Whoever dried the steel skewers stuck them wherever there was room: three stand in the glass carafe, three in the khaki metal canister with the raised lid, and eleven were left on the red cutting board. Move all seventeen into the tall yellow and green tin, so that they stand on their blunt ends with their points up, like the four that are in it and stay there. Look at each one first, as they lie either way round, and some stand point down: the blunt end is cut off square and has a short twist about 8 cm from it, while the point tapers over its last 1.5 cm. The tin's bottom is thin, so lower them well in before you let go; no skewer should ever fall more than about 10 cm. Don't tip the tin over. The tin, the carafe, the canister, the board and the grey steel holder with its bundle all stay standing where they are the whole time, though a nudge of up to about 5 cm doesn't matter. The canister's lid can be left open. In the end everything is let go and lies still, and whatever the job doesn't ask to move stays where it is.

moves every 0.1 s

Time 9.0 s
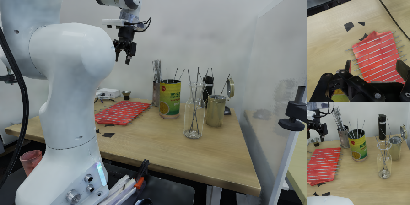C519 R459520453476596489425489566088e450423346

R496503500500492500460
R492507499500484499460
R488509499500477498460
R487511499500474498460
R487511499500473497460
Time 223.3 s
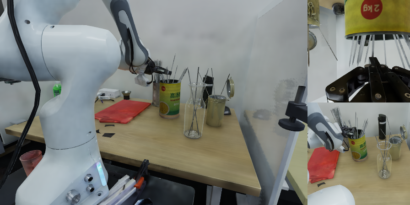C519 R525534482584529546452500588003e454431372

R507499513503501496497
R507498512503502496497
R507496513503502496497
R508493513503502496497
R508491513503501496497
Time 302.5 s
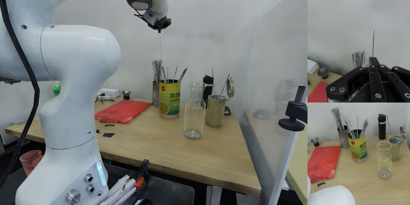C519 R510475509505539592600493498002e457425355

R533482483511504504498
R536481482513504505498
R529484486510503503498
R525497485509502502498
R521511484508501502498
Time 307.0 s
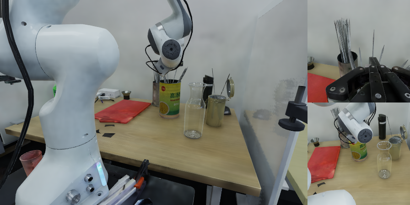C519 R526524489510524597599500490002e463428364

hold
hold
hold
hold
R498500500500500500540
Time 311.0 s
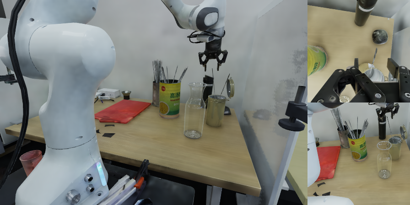C519 R580530474516593533597492478060e478442382

R509511500496501501500
R509508499497501501500
R508507499497501501500
R507507499497501501500
R506508500497501501500
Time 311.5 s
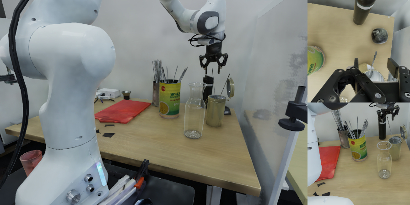C519 R582534475516594531597491478060e480445385

R505506499
R504503499
R504501498
R503499497
R503498496
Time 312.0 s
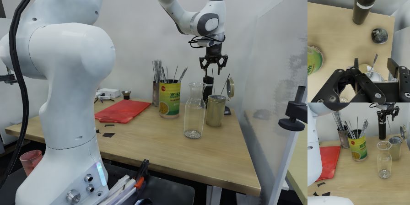C519 R583536475516594530597491478060e480446386

R503498496
R502499496
R501500498
hold
hold
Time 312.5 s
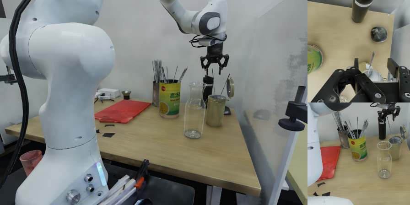C519 R583535474515595529597491477060e481446386

hold
hold
hold
hold
R502508503499500496460
R504517506498500492460
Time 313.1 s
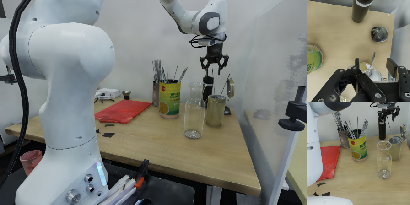C519 R583536474516595528597490478053e481446386

R504516506499500492460
R502513506500500494460
R500507502500501496462
R500502499501501497470
R500499498501501497479
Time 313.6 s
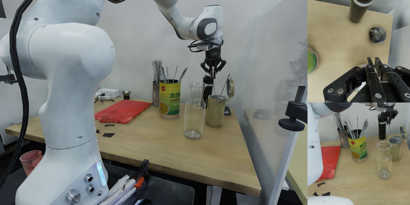C519 R584540476520594527596486478008e481448388

R499499498501500497489
R498490502
R496480505
R496463512
R496448518
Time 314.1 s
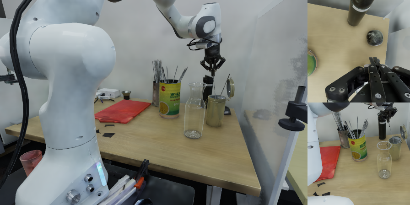C519 R584535479523593528596483478004e480448388

R496437520
R496432520
R497430515
R499430512
R500430507
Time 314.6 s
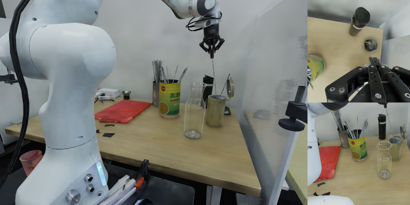C519 R583510486523593529596483478004e479446386

R501430503
R502452500
R503473499
R502491499
hold
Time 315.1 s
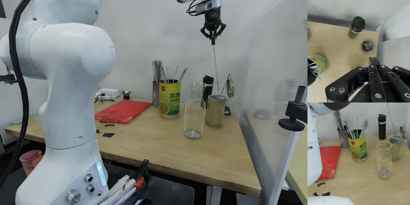C519 R583495486523593529596483477004e480446386

R501502500
R501502501
R502501501
R502500502
R501499502
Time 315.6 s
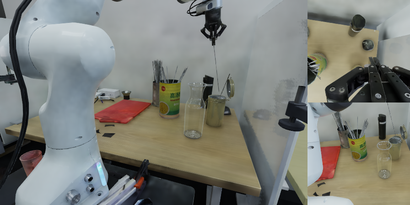C519 R584495486522594527596484478004e481447387

hold
hold
hold
hold
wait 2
R484501499498497500496
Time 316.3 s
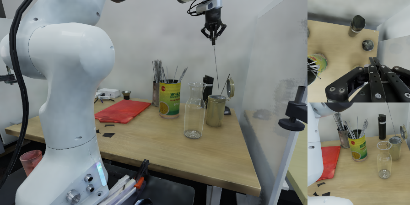C519 R584495486522594527596484478004e481447387

R469502498496494498496
R455503497494491497496
R456502495495491497496
R453502493495490497496
R453503490495490496496
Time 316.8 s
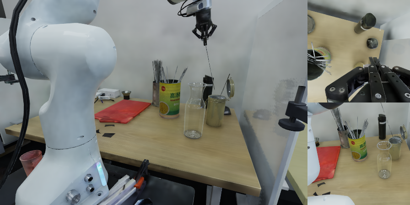C519 R571496488523595522597479488004e476444385

R450505488494489496496
R457505489496491496496
R455505489496490497496
R453506488496490496496
R449506488495489496496
